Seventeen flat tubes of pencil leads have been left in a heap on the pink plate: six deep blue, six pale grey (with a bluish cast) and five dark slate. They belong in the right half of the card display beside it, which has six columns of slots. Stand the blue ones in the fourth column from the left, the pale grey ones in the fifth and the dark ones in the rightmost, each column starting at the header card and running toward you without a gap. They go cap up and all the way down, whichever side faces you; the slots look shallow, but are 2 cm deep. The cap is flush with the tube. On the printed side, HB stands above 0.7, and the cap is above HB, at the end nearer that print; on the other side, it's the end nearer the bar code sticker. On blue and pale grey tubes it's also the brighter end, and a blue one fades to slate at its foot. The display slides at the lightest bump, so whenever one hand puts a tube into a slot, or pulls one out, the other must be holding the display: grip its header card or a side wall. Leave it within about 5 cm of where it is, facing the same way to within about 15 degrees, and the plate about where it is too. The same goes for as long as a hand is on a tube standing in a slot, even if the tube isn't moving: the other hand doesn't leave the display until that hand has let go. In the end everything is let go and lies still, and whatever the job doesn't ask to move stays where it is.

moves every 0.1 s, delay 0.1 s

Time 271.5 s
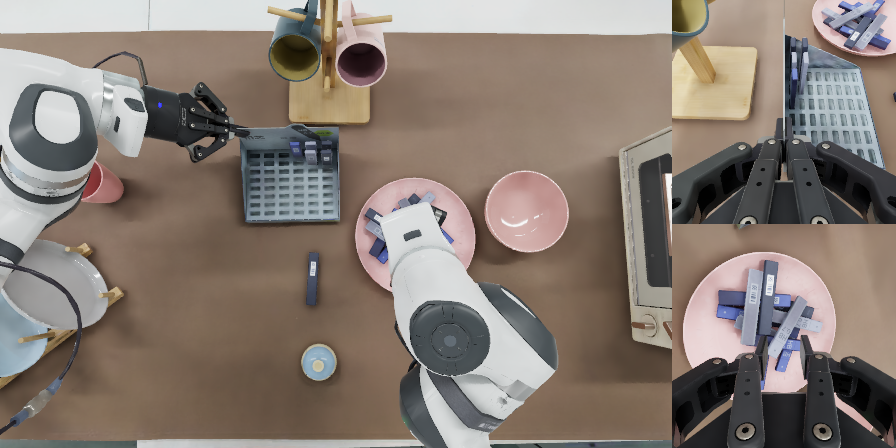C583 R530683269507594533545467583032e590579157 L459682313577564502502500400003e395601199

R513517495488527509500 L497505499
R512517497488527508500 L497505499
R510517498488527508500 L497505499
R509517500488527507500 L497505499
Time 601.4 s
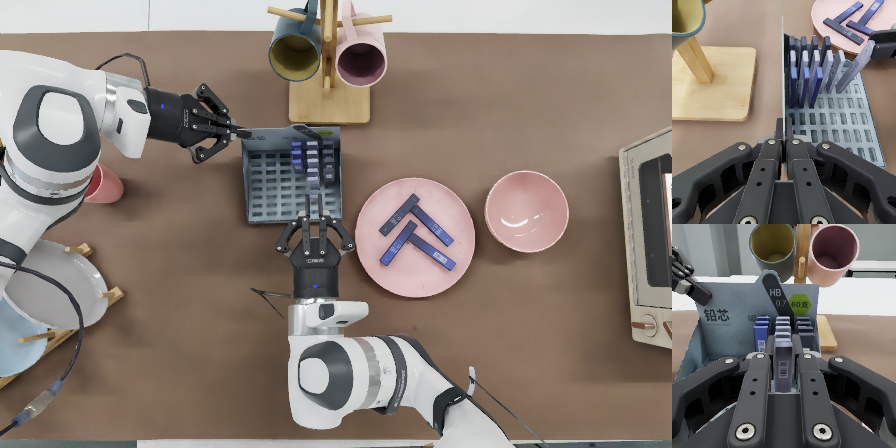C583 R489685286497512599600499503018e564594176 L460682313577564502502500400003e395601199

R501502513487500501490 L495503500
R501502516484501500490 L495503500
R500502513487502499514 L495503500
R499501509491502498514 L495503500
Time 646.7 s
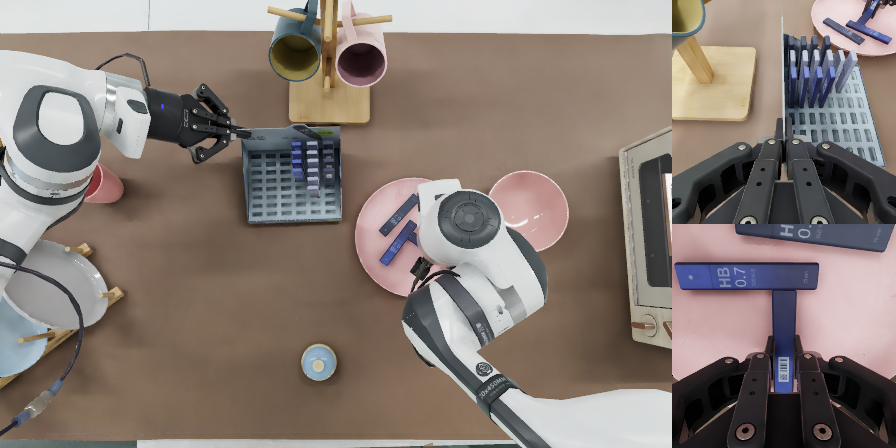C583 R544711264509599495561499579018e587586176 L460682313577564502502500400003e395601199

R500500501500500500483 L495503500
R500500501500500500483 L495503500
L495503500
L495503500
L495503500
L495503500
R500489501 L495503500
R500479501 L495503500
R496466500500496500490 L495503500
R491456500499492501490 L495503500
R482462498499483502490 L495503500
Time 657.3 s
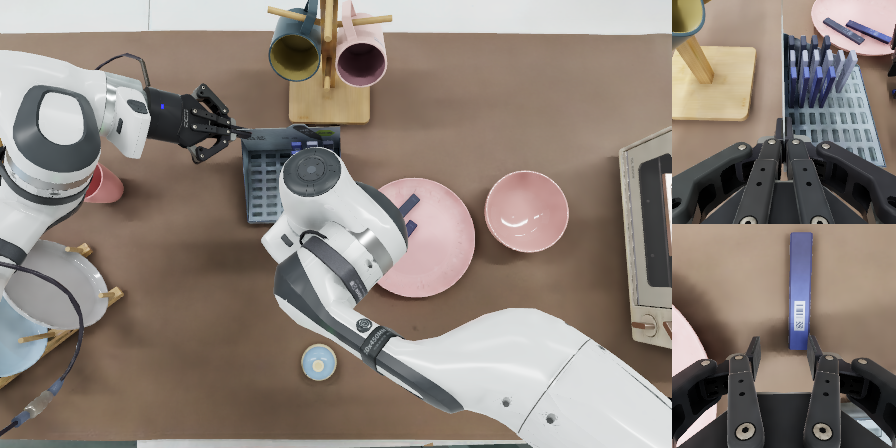C583 R492711263503597477400504506045e572606198 L460682313577564502502500400003e395601199

R488507501497502505500 L495503500
R489507502497501504500 L495503500
R492506502498501503500 L495503500
R494504502 L495503500
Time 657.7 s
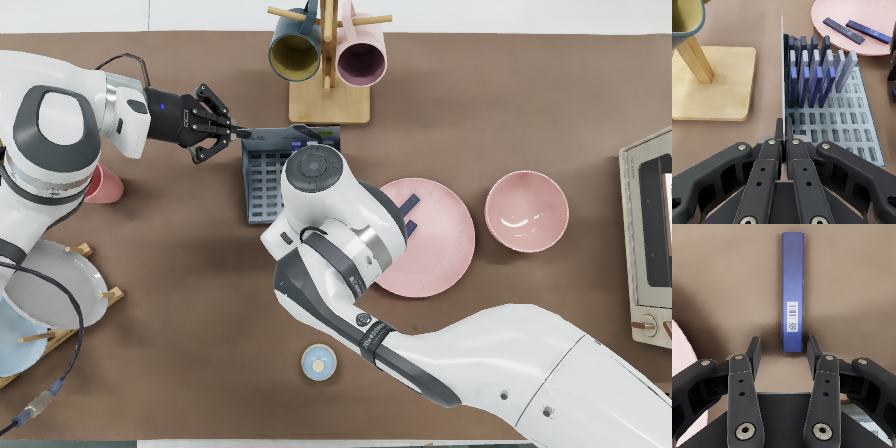C583 R491712263500597475400502507045e571607198 L460682313577564502502500400003e395601199

R496501500 L495503500
R498499499 L495503500
R500499498 L495503500
R501499498 L495503500
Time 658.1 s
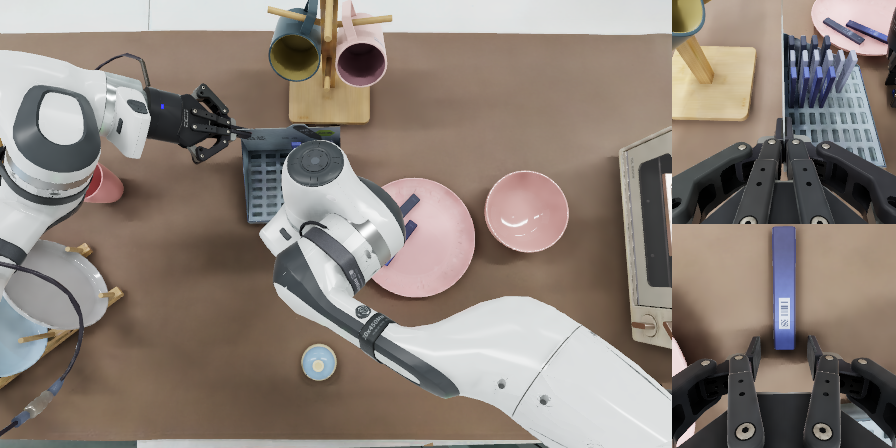C583 R489713263498597474400500507045e571609200 L460682313577564502502500400003e395601199

R501499499 L495503500
R502499499 L495503500
R502499499 L495503500
R502499499 L495503500
R502499499 L495503500
R502499499 L495503500
R502499499 L495503500
R502499499500500499460 L495503500
R502499499500500499460 L495503500
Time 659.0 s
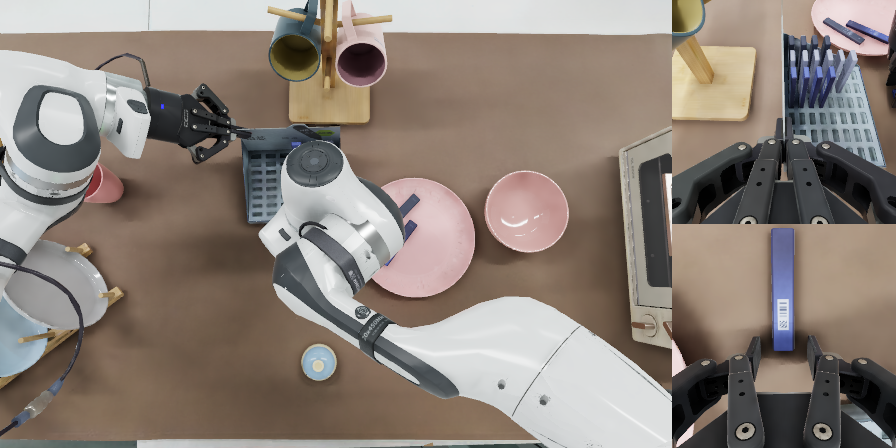C583 R489713263498597474400500507045e571609200 L460682313577564502502500400003e395601199

R502499499500500499460 L495503500
R502497499500500499471 L495503500
R503498499500500499483 L495503500
R503498499500500499483 L495503500
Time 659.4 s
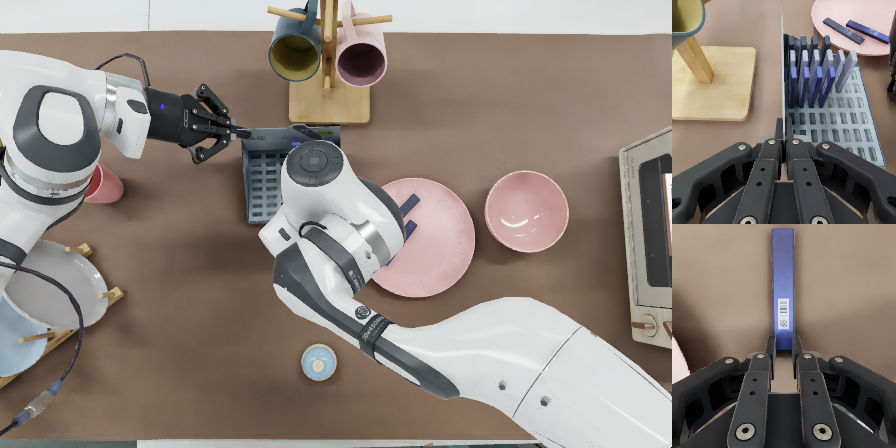C583 R489713263498597474400500507018e571608200 L460682313577564502502500400003e395601199

R502498499500500499483 L495503500
R502498499 L495503500
R502498499 L495503500
R503498499 L495503500
R502498499 L495503500
R502488499 L495503500
R502478499 L495503500
R501463499504499500490 L495503500
R499453500507498500490 L495503500
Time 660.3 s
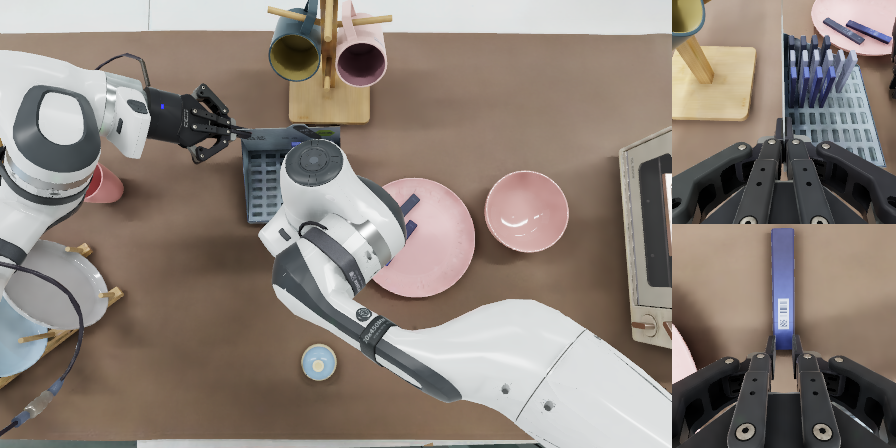C583 R489710263499597475400501507018e572607198 L460682313577564502502500400003e395601199

R499455498514495499490 L495503500
R500463497519493498490 L495503500
R503475496524492495490 L495503500
R504483496527491494490 L495503500
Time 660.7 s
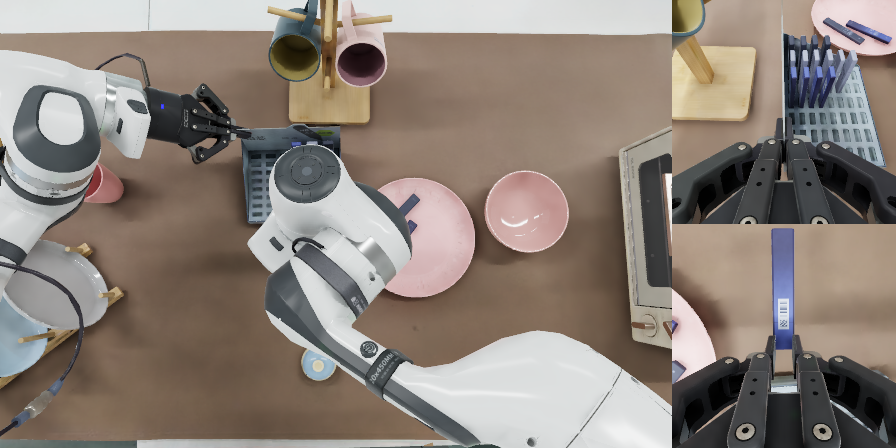C583 R488696264499599486400499503018e573600192 L460682313577564502502500400003e395601199

R504487496528492494490 L495503500
R504487497528492494490 L495503500
R505486498528492494490 L495503500
R505485500528492493490 L495503500
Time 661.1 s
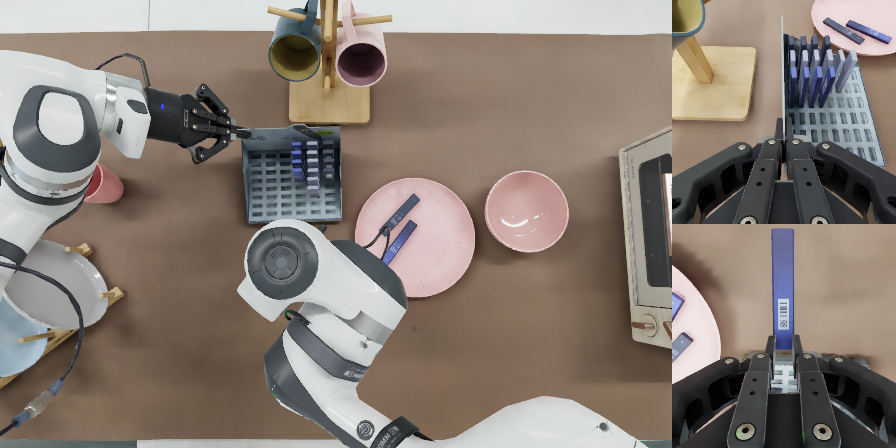C583 R486691263504599511400504494018e574593182 L460682313577564502502500400003e395601199

R504484500528492493490 L495503500
R503483500528492493490 L495503500
R501482499527492493490 L495503500
R500482499527492493490 L495503500
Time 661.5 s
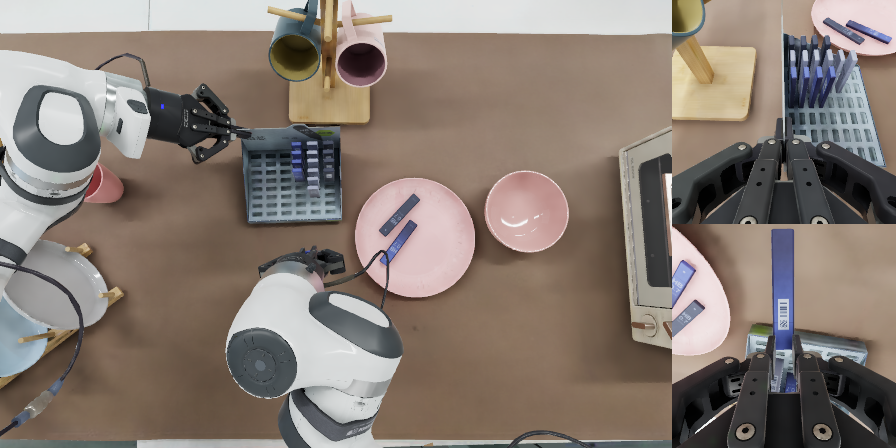C583 R487687262510593537402515488018e574588174 L460682313577564502502500400003e395601199

R499481499527492493490 L495503500
R498481499526492493490 L495503500
R498481498526492493490 L495503500
R498480498526492492490 L495503500
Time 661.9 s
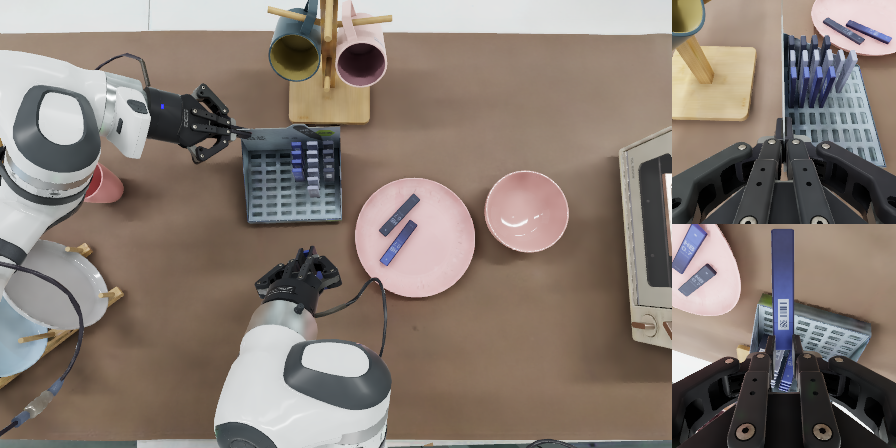C583 R486683262513579560405527486018e574586169 L460682313577564502502500400003e395601199

R499479497526493491490 L495503500
R498479497526493491490 L495503500
R498478497526493491490 L495503500
R497478497526493490490 L495503500
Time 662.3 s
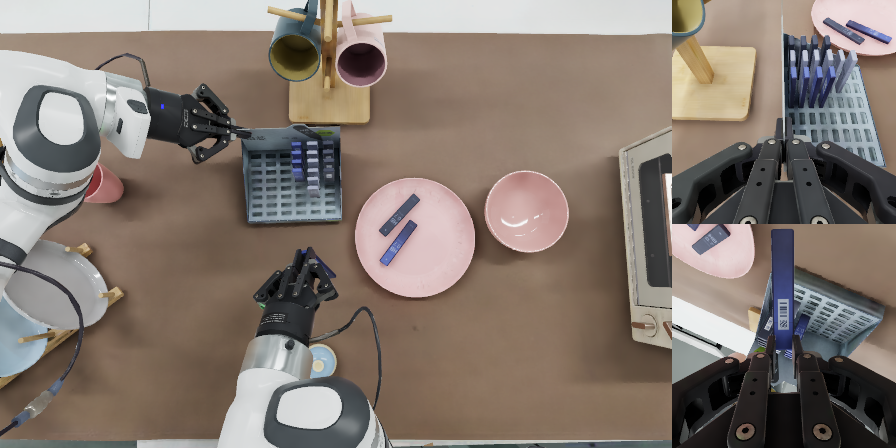C583 R486678262516560578409540488018e573585165 L460682313577564502502500400003e395601199

R497478497526494490490 L495503500
R495479496525494490490 L495503500
R492481496525494490490 L495503500
R490483497525495489490 L495503500
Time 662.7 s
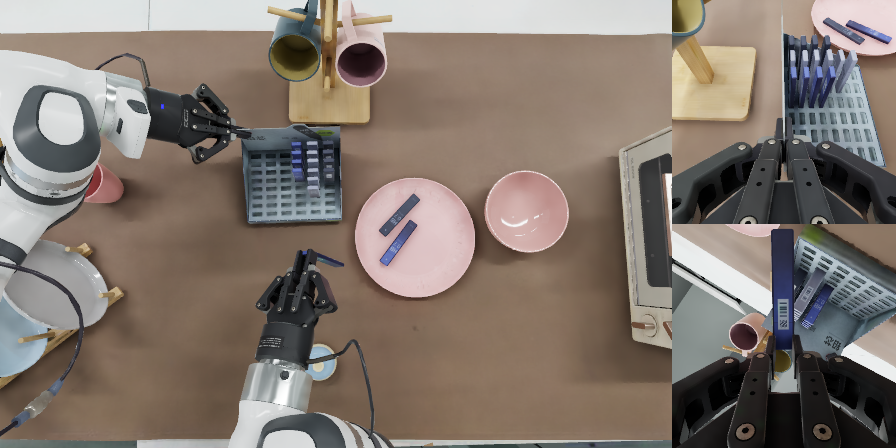C583 R487671261518537591415553496018e571586163 L460682313577564502502500400003e395601199

R489491498518496493490 L495503500
R488500500510496497490 L495503500
R488504502505496499490 L495503500
R490502504504496500490 L495503500
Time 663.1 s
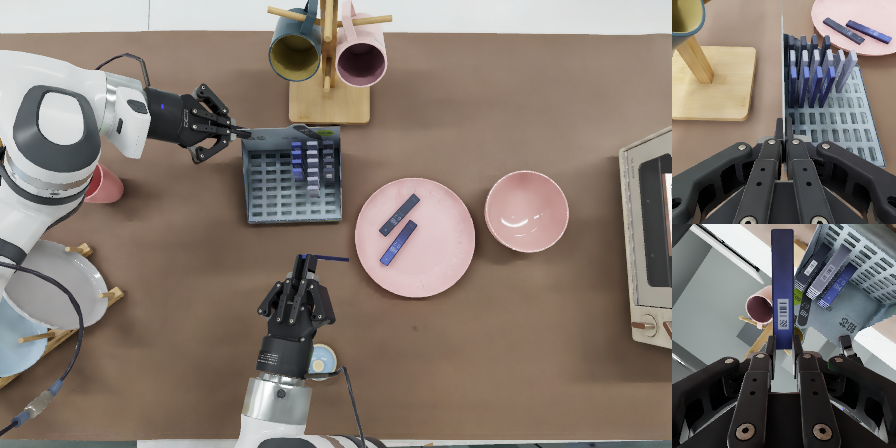C583 R487667260519521596420560503018e569586163 L460682313577564502502500400003e395601199

R490502503503497500490 L495503500
R490502502503497501490 L495503500
R491504501502497501490 L495503500
R493504500 L495503500
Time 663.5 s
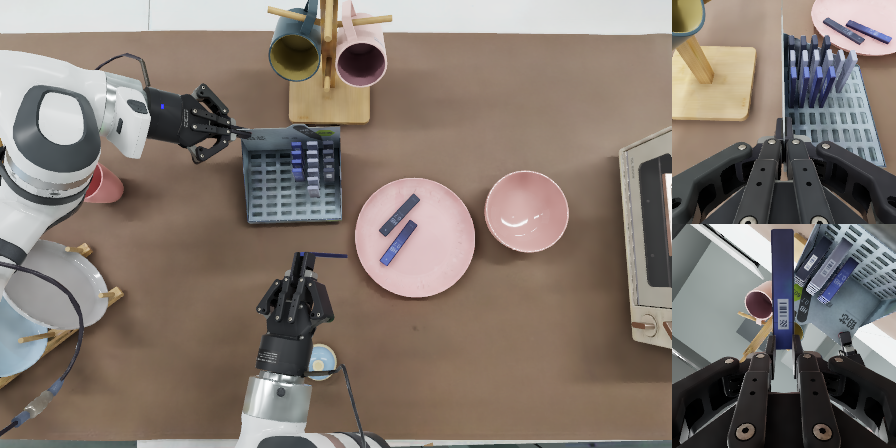C583 R486667261518519597420560503018e568587163 L460682313577564502502500400003e395601199

R495503500 L495503500
R497501501 L495503500
R498499501 L495503500
R499498501 L495503500
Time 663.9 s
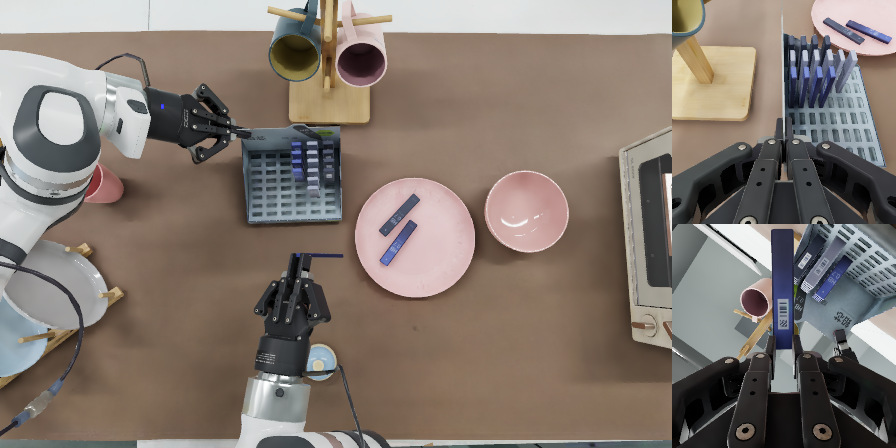C583 R485668260516518597420560502018e567587164 L460682313577564502502500400003e395601199

R499498501 L495503500
R499499501 L495503500
L495503500
L495503500
L495503500
L495503500
L495503500
L495503500
L495503500
L495503500
L495503500
L495503500
R498496508502500506490 L495503500
R496492515504499513490 L495503500
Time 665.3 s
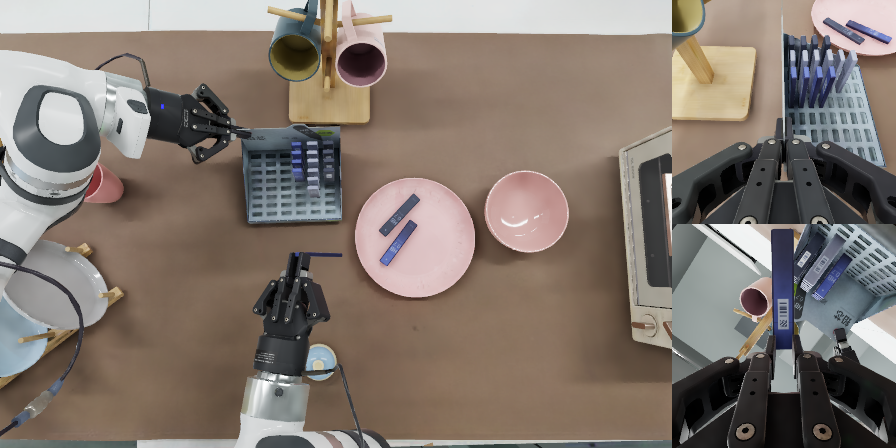C583 R484668261516518597419559502018e567587164 L460682313577564502502500400003e395601199

R494489521505498519490 L495503500
R493489524505497522490 L495503500
R494489525505497522490 L495503500
R494488525505496523490 L495503500
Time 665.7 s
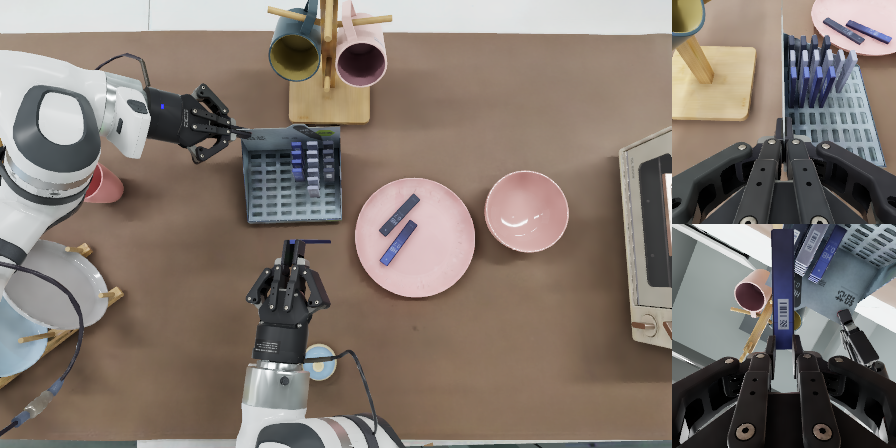C583 R482665266511516598410543503018e568587165 L460682313577564502502500400003e395601199

R493487524505496523490 L495503500
R493487524505496523490 L495503500
R493487524505496523490 L495503500
R492488524504496523490 L495503500
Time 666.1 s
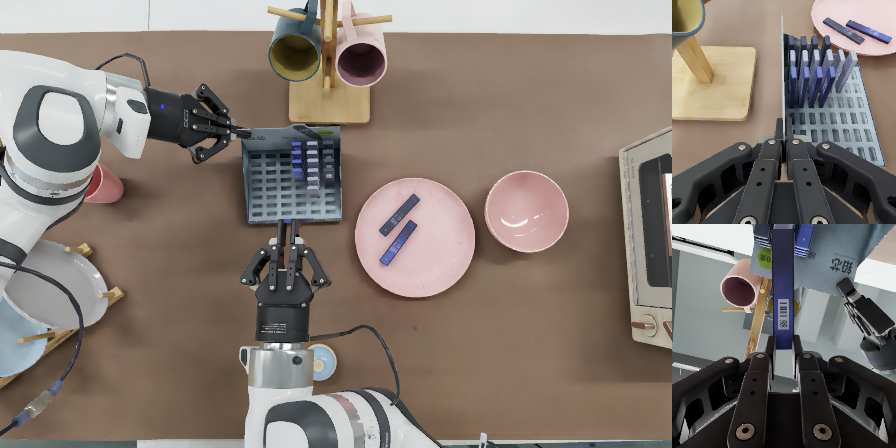C583 R480661274503512599402521501018e569587166 L460682313577564502502500400003e395601199

R493495527503497516490 L495503500
R495501531501498510490 L495503500
R496511530500499505490 L495503500
R495518529 L495503500
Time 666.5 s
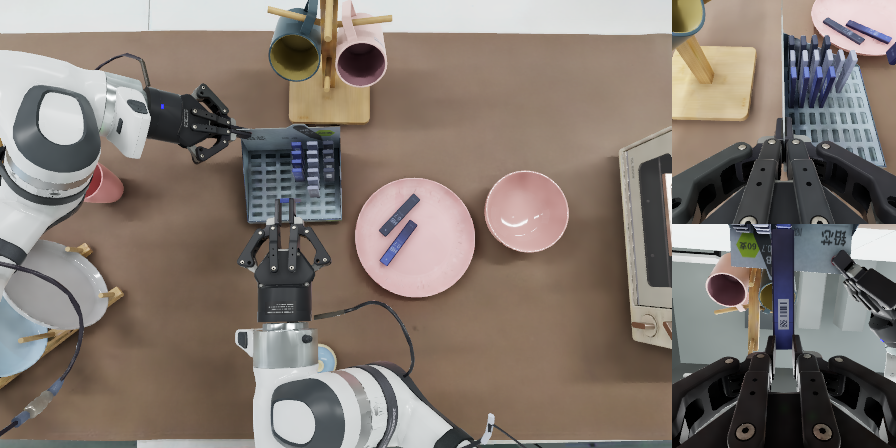C583 R480659281499509600400506499018e569588169 L460682313577564502502500400003e395601199

R495526522 L495503500
R494531517 L495503500
R495533512 L495503500
R497531510501500501490 L495503500
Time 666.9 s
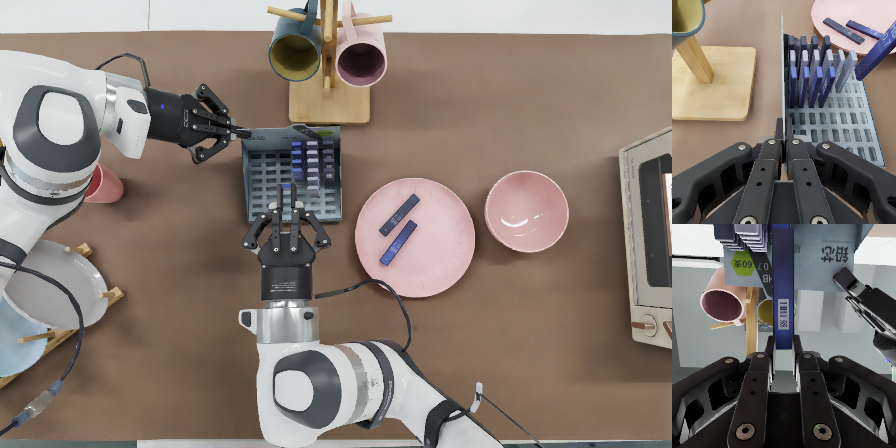C583 R479666287499510600400505498018e566592174 L460682313577564502502500400003e395601199

R498520508 L495503500
R500516508502501499490 L495503500
R500513507 L495503500
R500509506 L495503500
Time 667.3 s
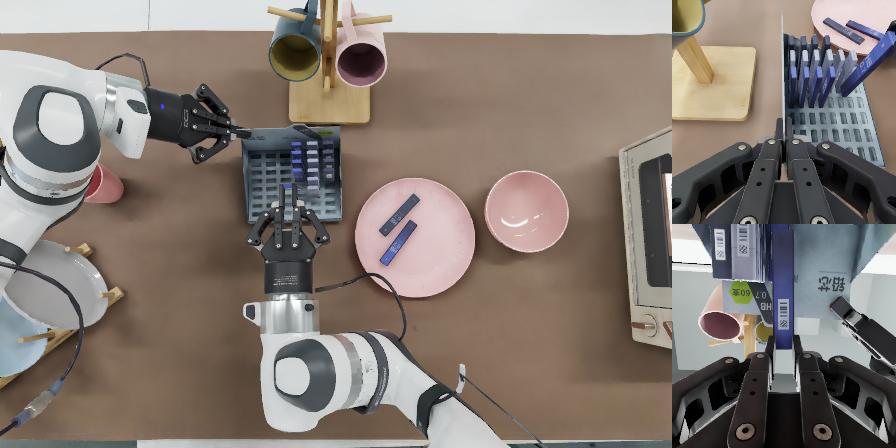C583 R479675289498511599400506498018e563595178 L460682313577564502502500400003e395601199

R501509506502501499490 L495503500
R501508505502501498490 L495503500
R501507505502501498490 L495503500
R501507505502501498490 L495503500
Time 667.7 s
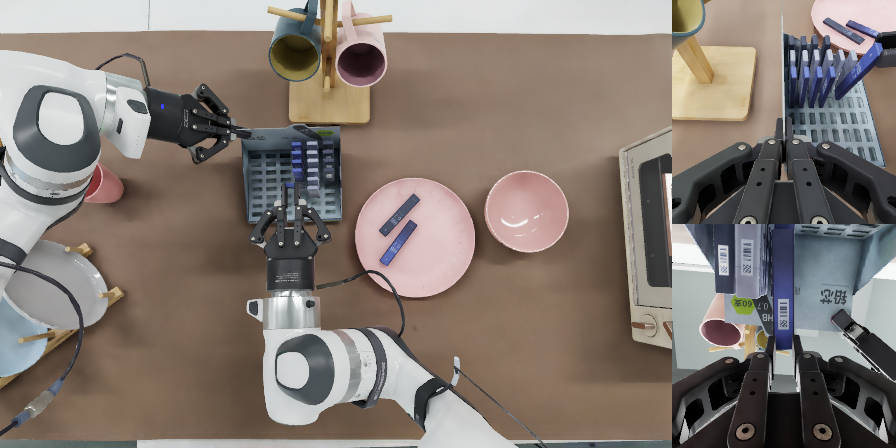C583 R480678290499511599400508498018e562597179 L460682313577564502502500400003e395601199

R501506504502501498490 L495503500
R500504504502501498490 L495503500
R499504503503501498490 L495503500
R499503503503501498490 L495503500
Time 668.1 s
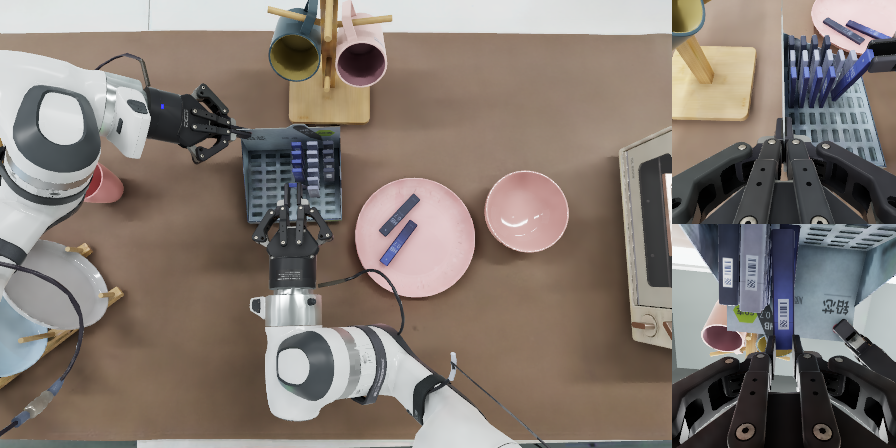C583 R481681290500511599400509499018e561598180 L460682313577564502502500400003e395601199

R498502503 L495503500
R498500502 L495503500
R497498502 L495503500
R498497501 L495503500
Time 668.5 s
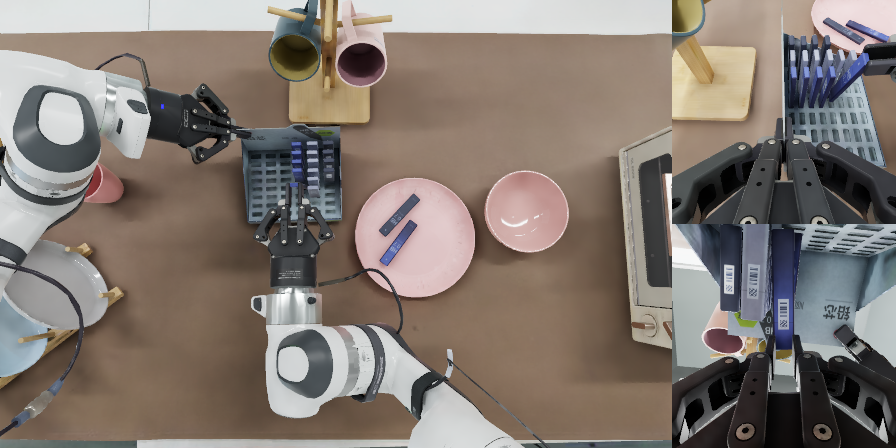C583 R481683291500510599401510499018e561599181 L460682313577564502502500400003e395601199

R498496501 L495503500
R498496501 L495503500
R497497500 L495503500
R497499500 L495503500
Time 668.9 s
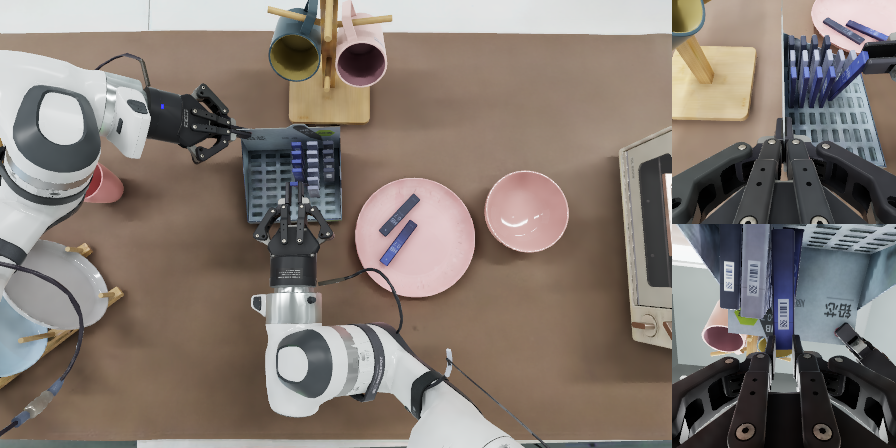C583 R481682291501509600401510500018e561599181 L460682313577564502502500400003e395601199

R498500499 L495503500
L495503500
L495503500
L495503500
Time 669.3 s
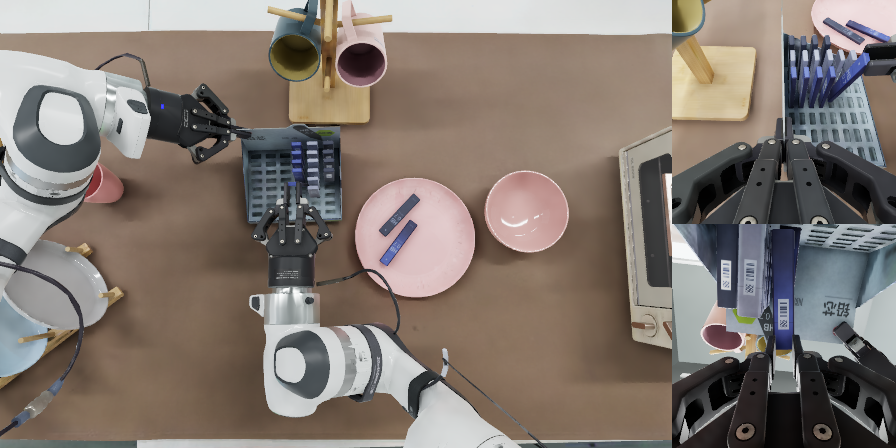C583 R480682291501508600401511500018e560599181 L460682313577564502502500400003e395601199

L495503500
L495503500
L495503500
L495503500
L495503500
L495503500
R501503500 L495503500
R501506500 L495503500
R501509500 L495503500
R501511500 L495503500
R501509500 L495503500
R501506500 L495503500
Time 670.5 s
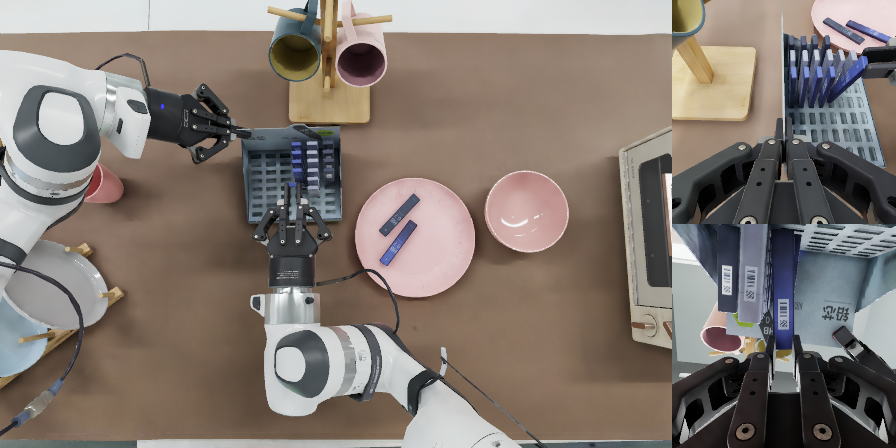C583 R480683291501508600401512500018e560600182 L460682313577564502502500400003e395601199

R501505500 L495503500
R501505500 L495503500
R501505497 L495503500
R501504495 L495503500
R501504493 L495503500
R502504491 L495503500
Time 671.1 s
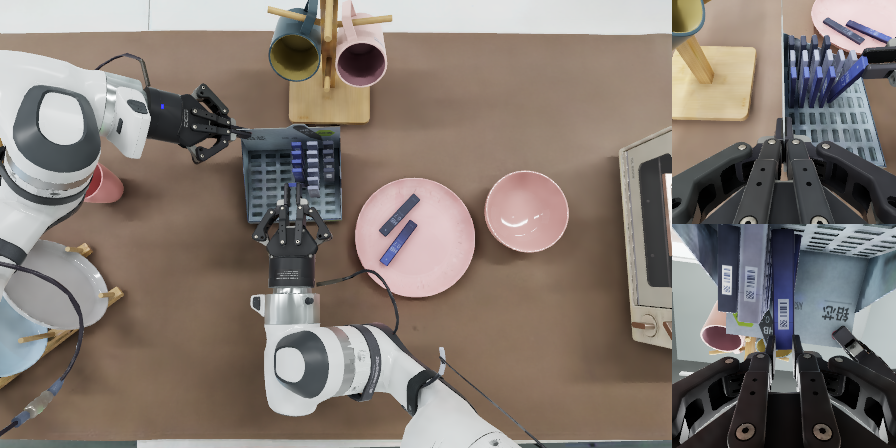C583 R480683291501508600401512500018e560600182 L460682313577564502502500400003e395601199

R500504491499499503490 L495503500
R499504492499499505490 L495503500
R498504493499499507490 L495503500
R497504494499499508490 L495503500
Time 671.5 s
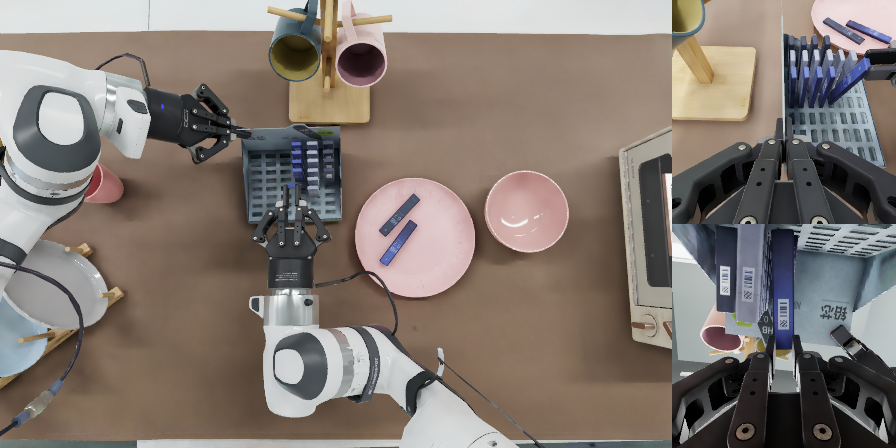C583 R480683290501508600401510500018e559600182 L460682313577564502502500400003e395601199

R498504495499498507490 L495503500
R499505495499498506490 L495503500
R503505496498498505490 L495503500
R505506496498498504490 L495503500
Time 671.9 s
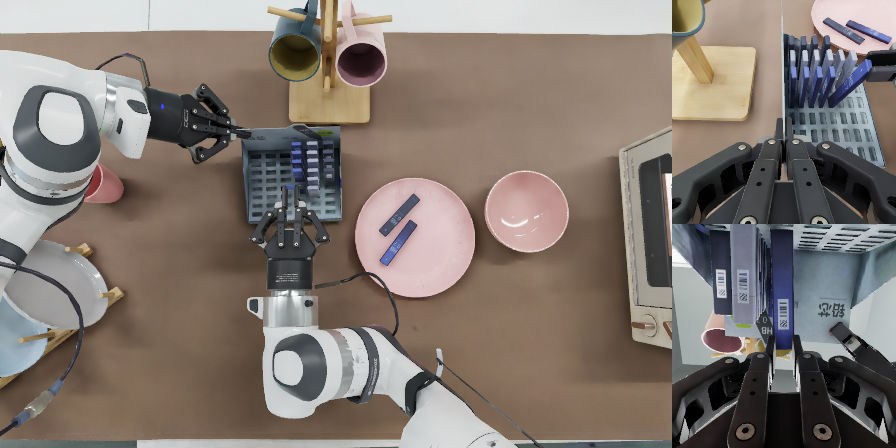C583 R479683290500507600400506500018e559600182 L460682313577564502502500400003e395601199

R508507497498498504490 L495503500
R508508497498498504490 L495503500
R508508497497498504490 L495503500
R509508498497498504490 L495503500
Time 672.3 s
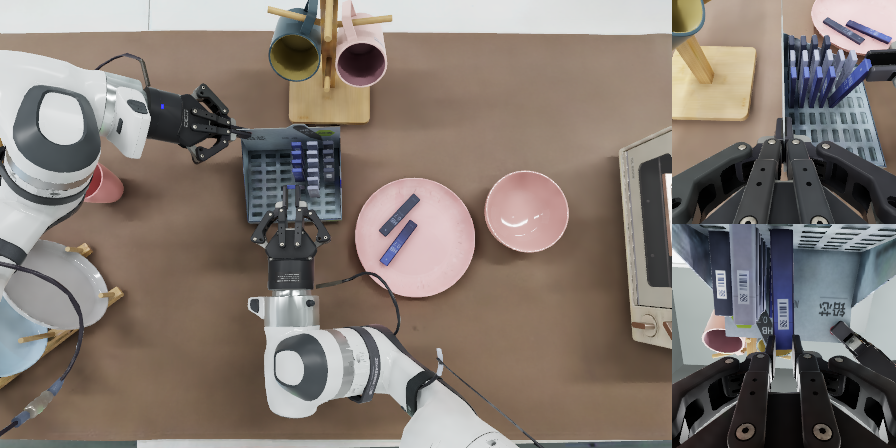C583 R480683290500507600400505499018e559600182 L460682313577564502502500400003e395601199

R509508498496498504490 L495503500
R509508499495498503490 L495503500
R508508498495498503490 L495503500
R508508497495498502490 L495503500
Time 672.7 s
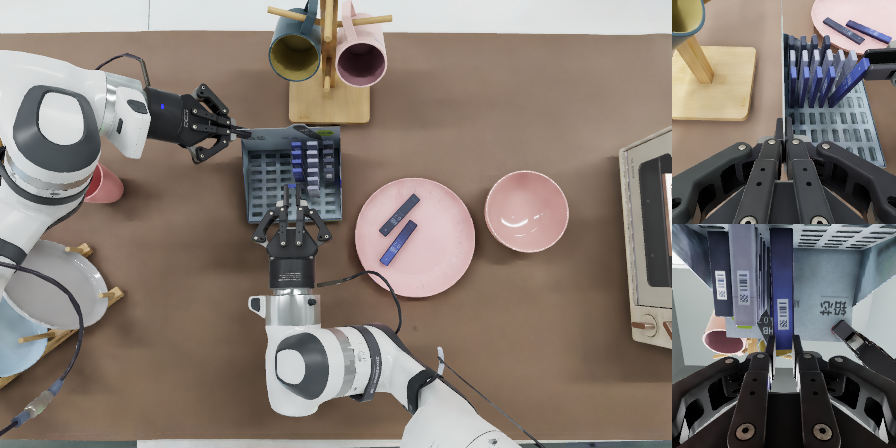C583 R480683290500506600400503499018e560600182 L460682313577564502502500400003e395601199

R508508497495499502490 L495503500
R508508497495499502490 L495503500
R508508497496499502490 L495503500
R508508496496499502490 L495503500
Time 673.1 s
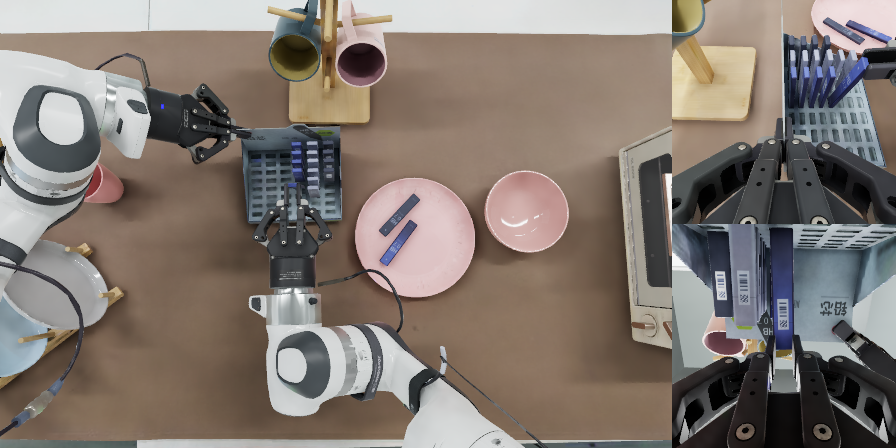C583 R480683291499507600400503499018e560600182 L460682313577564502502500400003e395601199

R507508496496499502490 L495503500
R507508496496499501490 L495503500
R507508496497499501490 L495503500
R507508496497499501490 L495503500
R507508496497499501490 L495503500
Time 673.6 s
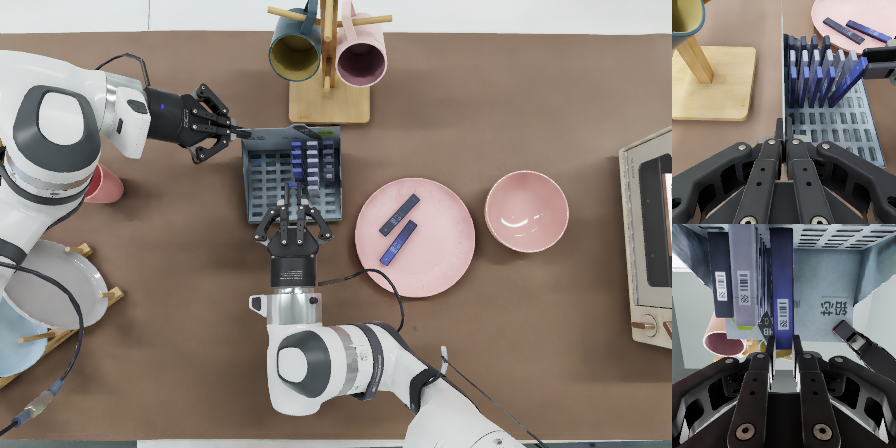C583 R480683291499508600400502499018e560600182 L460682313577564502502500400003e395601199

R507508496497499501490 L495503500
R506508496497499500490 L495503500
R506508496497499500490 L495503500
R506508496497499500490 L495503500
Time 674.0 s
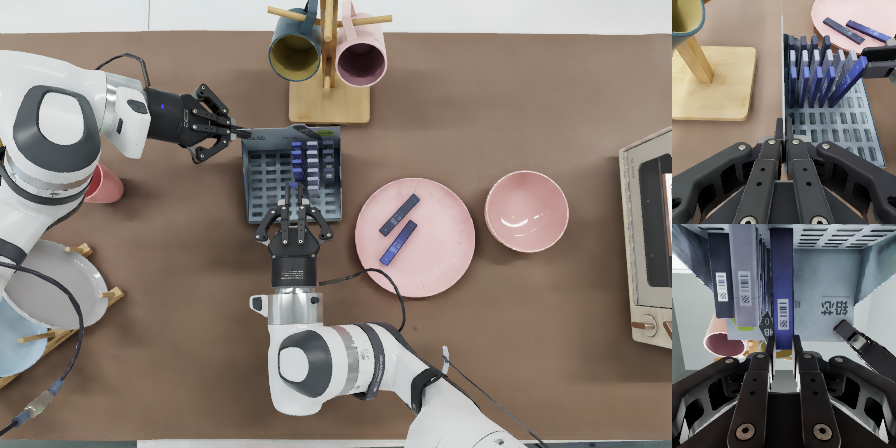C583 R480683291499508600400501499018e560600182 L460682313577564502502500400003e395601199

R505506493 L495503500
R505504490499499499490 L495503500
R504504488 L495503500
R504504487 L495503500
R504504488 L495503500
R504503489 L495503500
R500503492 L495503500
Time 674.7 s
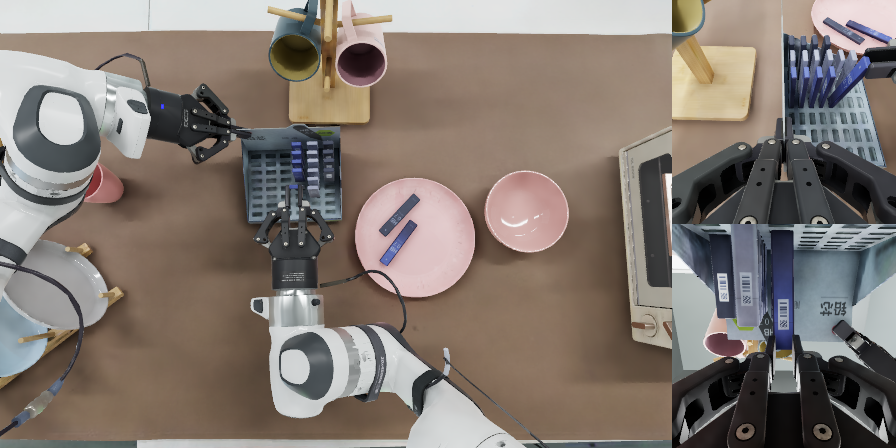C583 R480684290498508600400502498018e561599182 L460682313577564502502500400003e395601199

R496503494 L495503500
R496503495499501499490 L495503500
R495503495 L495503500
R495503496 L495503500
R498504497 L495503500
R500505497 L495503500
R503506498499501500490 L495503500
R504507498 L495503500
R505507499 L495503500
R505507500498500500490 L495503500
R505507500 L495503500
R506507501497500501490 L495503500
R506507501 L495503500
R506507501 L495503500
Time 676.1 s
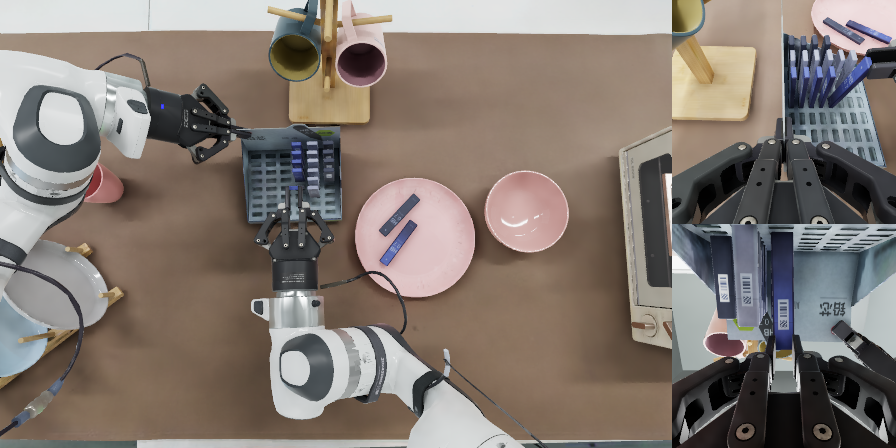C583 R480684289498508600400502498018e561599182 L460682313577564502502500400003e395601199

R505507501 L495503500
R505507501 L495503500
R505507501 L495503500
R505507501 L495503500
R505507501 L495503500
R505507501 L495503500
R505507501 L495503500
R505507501 L495503500
R505507501 L495503500
R505507501 L495503500
R505507501 L495503500
R505502501 L495503500
R505497502498501499490 L495503500
R504493501499501497490 L495503500
R502489501500501495490 L495503500
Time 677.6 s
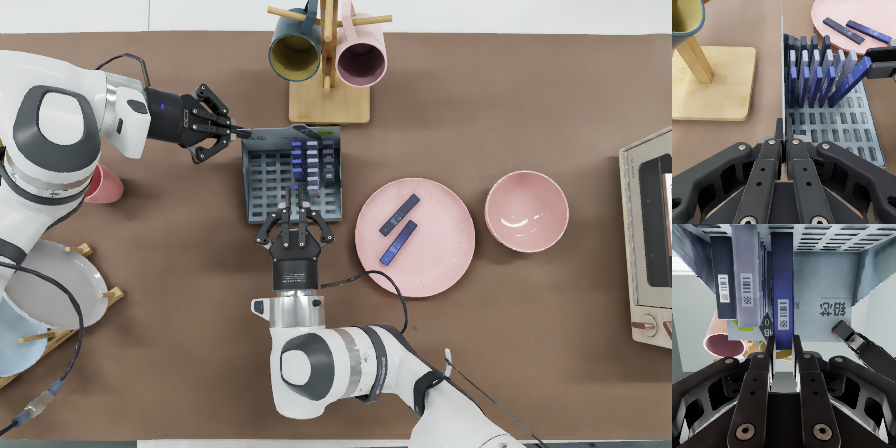C583 R481684290498509600400501498018e561599182 L460682313577564502502500400003e395601199

R501489502500502493490 L495503500
R500488503500502492490 L495503500
R500488503500502492490 L495503500
R500489504500503493490 L495503500
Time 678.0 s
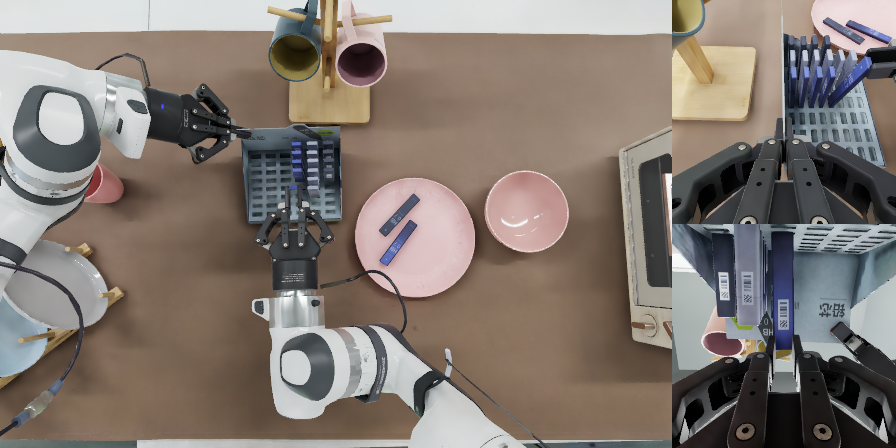C583 R480684290497509600400505497018e561599182 L460682313577564502502500400003e395601199

R502490505500503494490 L495503500
R503491506501504495490 L495503500
R503492506501504496490 L495503500
R503492506501504496490 L495503500
